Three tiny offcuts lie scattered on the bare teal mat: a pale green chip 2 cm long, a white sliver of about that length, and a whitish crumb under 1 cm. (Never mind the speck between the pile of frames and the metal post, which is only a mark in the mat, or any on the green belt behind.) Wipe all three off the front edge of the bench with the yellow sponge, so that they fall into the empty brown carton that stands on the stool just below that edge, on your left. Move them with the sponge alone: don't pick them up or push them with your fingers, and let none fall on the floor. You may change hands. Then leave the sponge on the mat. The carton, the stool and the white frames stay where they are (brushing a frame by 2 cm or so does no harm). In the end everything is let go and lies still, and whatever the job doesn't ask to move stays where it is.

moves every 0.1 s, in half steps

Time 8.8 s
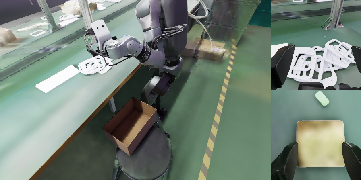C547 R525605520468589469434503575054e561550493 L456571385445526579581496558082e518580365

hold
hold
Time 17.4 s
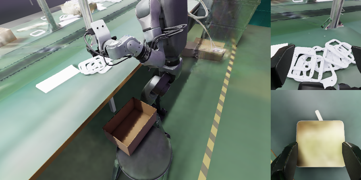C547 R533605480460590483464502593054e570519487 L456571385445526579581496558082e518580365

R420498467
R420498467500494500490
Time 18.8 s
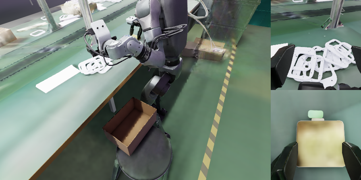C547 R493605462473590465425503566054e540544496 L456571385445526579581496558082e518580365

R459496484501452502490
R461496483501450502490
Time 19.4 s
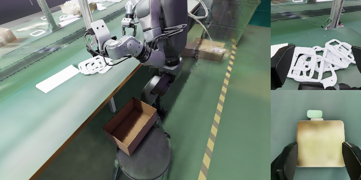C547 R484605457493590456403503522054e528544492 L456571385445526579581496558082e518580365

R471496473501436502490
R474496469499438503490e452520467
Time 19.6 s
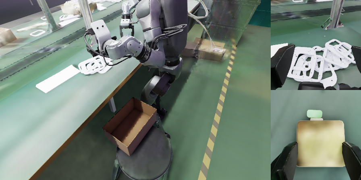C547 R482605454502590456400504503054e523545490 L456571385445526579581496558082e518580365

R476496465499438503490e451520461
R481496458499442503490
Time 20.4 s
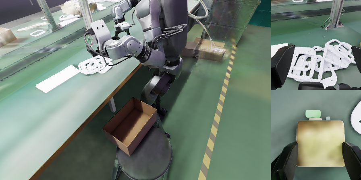C547 R480605442522590462410503455054e512548479 L456571385445526579581496558082e518580365

R518496467498518501490
R524496464498526501490
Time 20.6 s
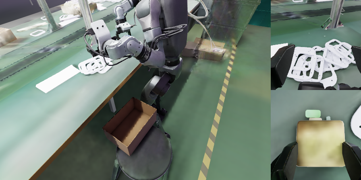C547 R481605440519590461408502461054e513548481 L456571385445526579581496558082e518580365

R525496466498532501490
R524496461497532499490
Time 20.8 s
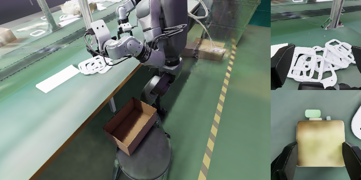C547 R483605439514590460404502471054e515548482 L456571385445526579581496558082e518580365

R524496457497532499490
R522496453497532499490
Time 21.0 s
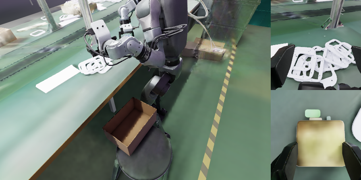C547 R485605436510591459402502481054e515548483 L456571385445526579581496558082e518580365

R523496451496530500490
R520496445497530499490
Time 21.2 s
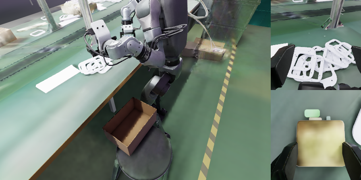C547 R486605433505591458400501491054e515549483 L456571385445526579581496558082e518580365

R521496436496528497490
R519496432496528497490
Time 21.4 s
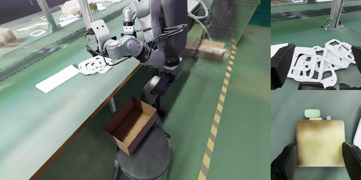C547 R487605428501590457400501500054e514552480 L456571385445526579581496558082e518580365

R516496434497530499490
R513496440499526498490
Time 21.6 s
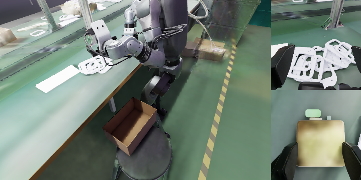C547 R488605422497590457400501509054e513555476 L456571385445526579581496558082e518580365

R509496447499524498490
R506496465499518498490
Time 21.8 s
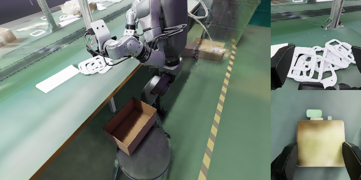C547 R488605418494590457401501516054e512558472 L456571385445526579581496558082e518580365

R504496475499512498490
R502496487
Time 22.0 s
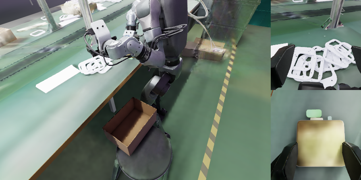C547 R489605416493590457402502520054e512560470 L456571385445526579581496558082e518580365

R502496492
R502496495
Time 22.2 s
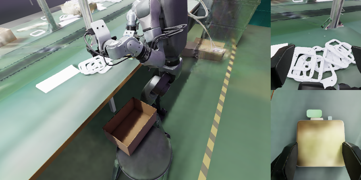C547 R489605416493590457402502520054e512560470 L456571385445526579581496558082e518580365

R502496495
R502496495
R503496494
R503496494
R503496494
R502492495500500500517
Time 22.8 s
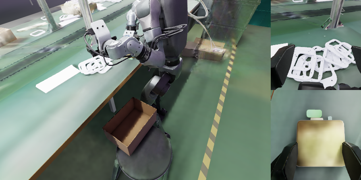C547 R489605416493590457402502520055e512560470 L456571385445526579581496558082e518580365

R502488495500500500517
R502486495497500499525
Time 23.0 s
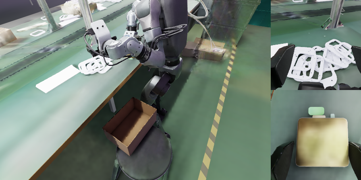C547 R489605417494591459402503521068e512560470 L456571385445526579581496558082e518580365

R495482491495498503514 Le516486484
R495472491495498503507 Le520482482
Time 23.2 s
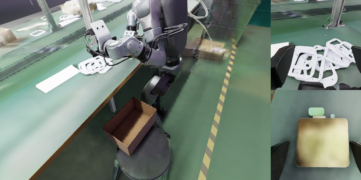C547 R490605416494591458402503521081e512560469 L456572385444527578581496559082e519579364

R496462493496498505500 L502498503
R496442509 L499496503
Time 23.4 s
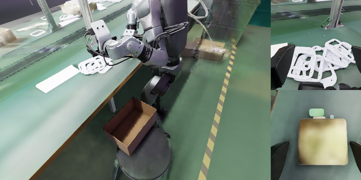C547 R490603417494590458402503521081e511559470 L456571385445526579581496558082e520578363

R496426523e488452527
R501424559496504505500e511448560 L508506502497504499500e519482485
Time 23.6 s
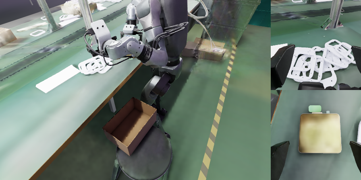C547 R490597421494591458402503522081e511556474 L456571385445527579581496558082e520577363

R511430585493510504500 L517512509495510498500e527478483
R516440608490520508500 L540524526487524498500
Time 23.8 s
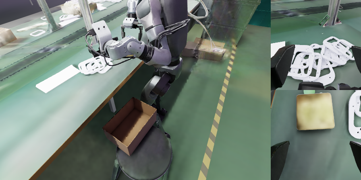C547 R490593431491591459404503529081e516552482 L458573386448529581584497555082e523576361

R520446610489524509500 L555532538481534499500
R518454616487528510500 L583552555470552499500
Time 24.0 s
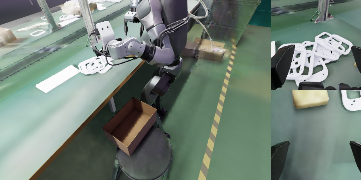C547 R493591443486590458408505539081e527549490 L464576390458534584589499545082e526574361

R514456616486528512500 L598564565464562497500e541462484
R511460615488526516500 L605572574461568496500e532456475
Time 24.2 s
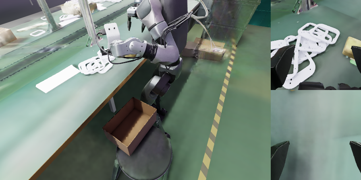C547 R497589455482588456413507550081e540545496 L472582395475545586596501527082e529571360

R504460614492524518500 L606572581461572496500
R498462599495518516500 L584564577467562498500
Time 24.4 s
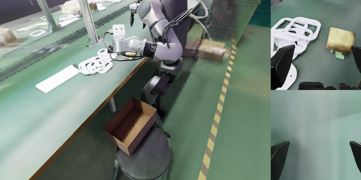C547 R499588466477587456418507557081e551541497 L481588402494555584600502506082e529568357

R493464586497512515500 L569556567471552498500
R489470559499506514500 L545542548480534497500e462482468
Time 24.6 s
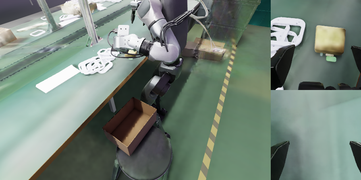C547 R500586472473586456421507560081e556538496 L485592408506562578599502490082e526568355

R488474544500504512500 L528528535487522498500e461482471
R487478521501500511500 L517514518495510496500
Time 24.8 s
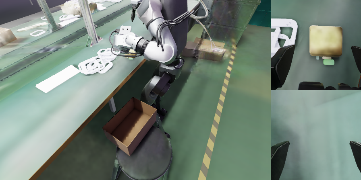C547 R500585475471585455421506561081e558537496 L487595410512565575599501484082e523566353

R489482513502498508500 L509504511
R490484506504498507500 L505502504
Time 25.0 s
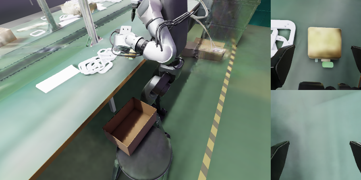C547 R500585476471584455421506561081e558537496 L488595411512565575599500483082e522566353

R490484506504500507500
R489484504504500507500
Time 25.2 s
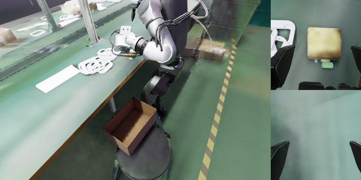C547 R499585476471585455421505561081e558537496 L488595411513565575599500483082e522566353

R489484504503500505500
R492488502
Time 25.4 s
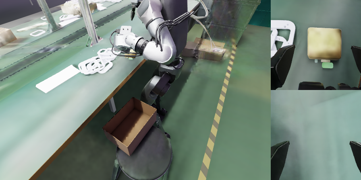C547 R499584477470585456421504562081e558537496 L488595411513565575599500483082e522566353

R494492501
R497496499
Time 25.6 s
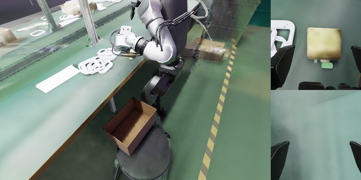C547 R498584477469585457421503562081e558537496 L488595411513565575599500483082e522566353

hold
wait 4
L501502506
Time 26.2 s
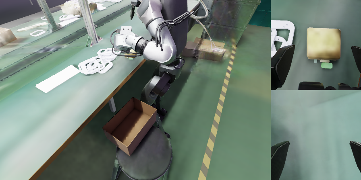C547 R498583477469585456421503561081e558537496 L488595411513564575599500483082e522566353

L505504513
L509514525500504500500
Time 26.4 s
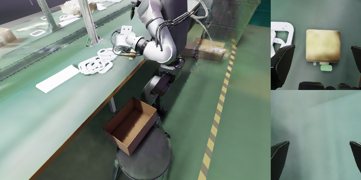C547 R498583477469585456421503561081e558537496 L489596413513564576599500483082e522567353

L511522533
L508530527500506500500
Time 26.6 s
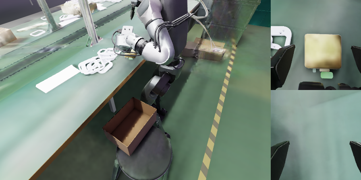C547 R498583477469585456421503561081e558537496 L490597416514564576598501481082e521568354

L505536518
L502532508
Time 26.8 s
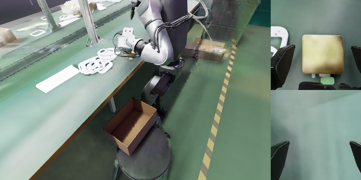C547 R498583477469585456421503561081e558537496 L490600417515564575598500480082e520569354

L501526506
L500514504
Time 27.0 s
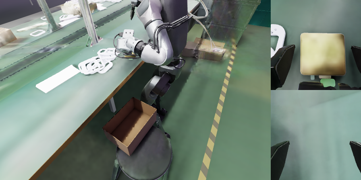C547 R498583477469585456421503561081e558537496 L490602417515564575598500480082e520569354

L499508503
hold
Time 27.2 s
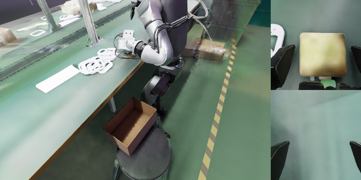C547 R498583477469585456421503561081e558537496 L490603417515564575598500480082e520569354

hold
hold
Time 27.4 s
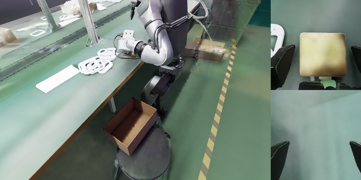C547 R498583477469585456421503561081e558537496 L490603417515564575598500480082e520569354

L498500501500500500460
L498500501500500500460
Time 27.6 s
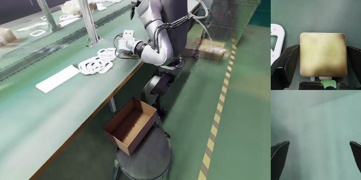C547 R498583477469585456421503561081e558537496 L490603417515564575598500480068e520569354

L498500501500500500460
L500500500499500498460
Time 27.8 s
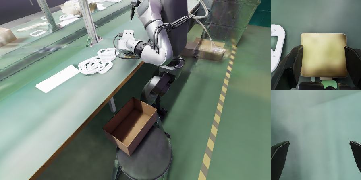C547 R498583477469585456421503561081e558537496 L490603418515564575598501480054e520569355

L500500500499500498460
L500500500500500500460
